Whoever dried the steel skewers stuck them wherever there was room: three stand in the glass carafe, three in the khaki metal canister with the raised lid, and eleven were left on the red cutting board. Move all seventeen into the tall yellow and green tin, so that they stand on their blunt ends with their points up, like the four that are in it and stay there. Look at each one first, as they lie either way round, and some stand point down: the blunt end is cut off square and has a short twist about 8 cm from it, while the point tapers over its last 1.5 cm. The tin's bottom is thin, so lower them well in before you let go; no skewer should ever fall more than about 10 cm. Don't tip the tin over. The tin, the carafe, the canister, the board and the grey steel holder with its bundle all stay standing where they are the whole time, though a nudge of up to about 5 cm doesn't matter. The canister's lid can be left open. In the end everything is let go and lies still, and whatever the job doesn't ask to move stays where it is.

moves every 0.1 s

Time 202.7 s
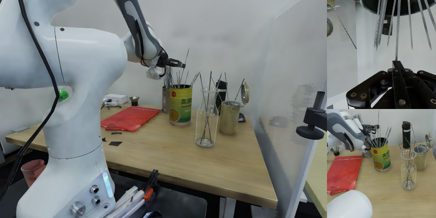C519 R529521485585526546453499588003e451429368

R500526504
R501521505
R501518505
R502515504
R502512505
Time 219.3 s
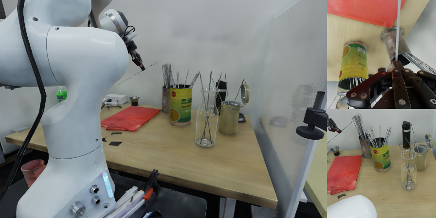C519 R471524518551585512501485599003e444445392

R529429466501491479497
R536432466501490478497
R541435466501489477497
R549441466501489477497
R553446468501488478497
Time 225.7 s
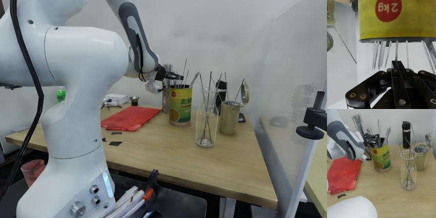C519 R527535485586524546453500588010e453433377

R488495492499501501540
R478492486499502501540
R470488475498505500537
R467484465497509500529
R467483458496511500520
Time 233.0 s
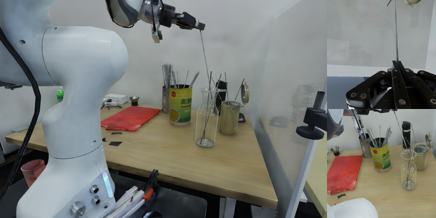C519 R540476433595529492505511599004e457424325

R491430491
R491453492
R491475492500502502496
R491493493500503502496
R492501493499503502496
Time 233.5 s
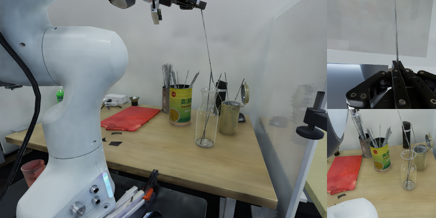C519 R540461432595530492505511599004e456425320

R492502493499503501496
R492502494499503501496
R493501495
R495501497
R498501498
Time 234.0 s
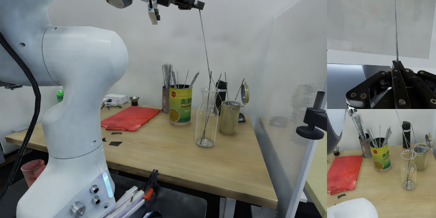C519 R538461431595531489507511599004e456425320

hold
hold
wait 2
R500499515500498503496
R499498531501496506496
R499497545501494509496
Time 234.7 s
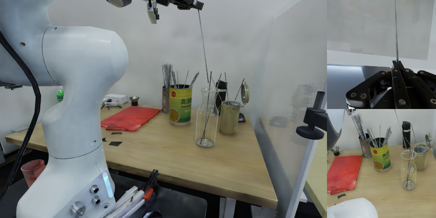C519 R537461433594534491506512599004e456424322

R502498555502493510496
R505499559502494510496
R508501560501494510496
R508501546501496507496
R509501546501495508496
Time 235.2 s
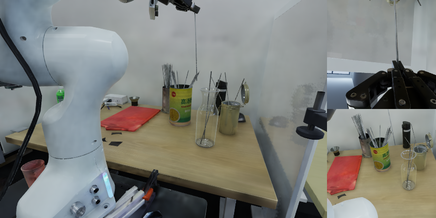C519 R537461450589545497498511599004e456423334

R509503548502494509496
R509503553502493511496
R511503556502493511496
R512503558502493511496
R513504559502493511496
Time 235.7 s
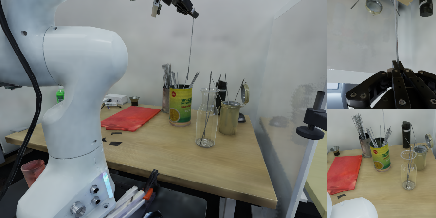C519 R539463466581558505488508599004e457423345

R511502545502495507496
R512504544502495507496
R513507546502494508496
R515509550502493509496
R514520543502495506496
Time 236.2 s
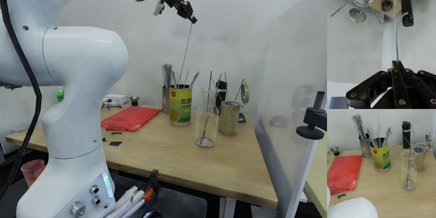C519 R540467481573568512480504598004e457426357

R511531535502497504496
R508540527501498502496
R504544517
R502545509
R499548503503500500496
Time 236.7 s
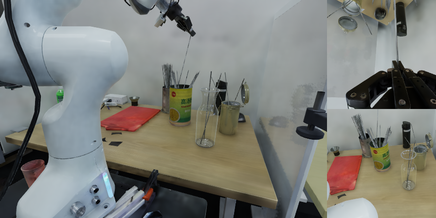C519 R540480489570570513477505597004e457428366

R498549498503500500496
R497549496503500499496
R497549495503500499496
R498535496503500499496
R497535496503499499496
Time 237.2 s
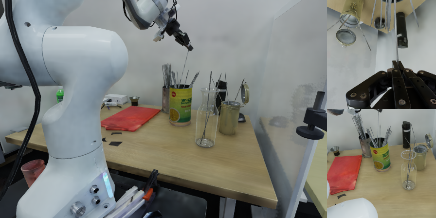C519 R538499488570571512478505597004e457429368

R496537496504499499496
R495541496504499499496
R496535496503500499496
R496531497
R497526498503500499496
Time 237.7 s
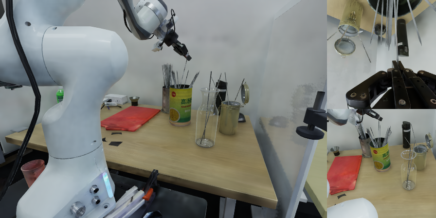C519 R536511487570570512478505597004e457430370

R497523499503499499496
R497521499503499499496
R497519499503499500496
R498516499503499500496
R498514499
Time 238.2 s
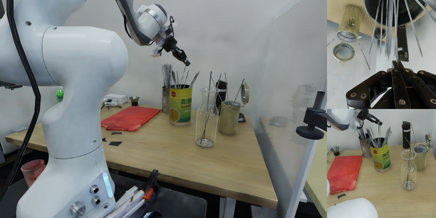C519 R535518487570570513478504597004e457431372

R499513499
R499513498
R499513499
R499510499
R500507499
